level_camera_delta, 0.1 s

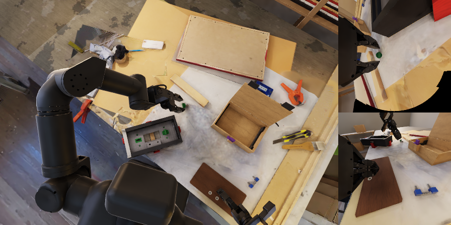R 252 923 -113, -39 71 59, 39 71 -59, 0. L 76 922 322, 59 80 10, -16 0 99, 49. Camera 957, 1 96 29, 100 -1 0

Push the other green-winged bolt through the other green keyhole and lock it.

R500500500500500500500 L504507500499500499499
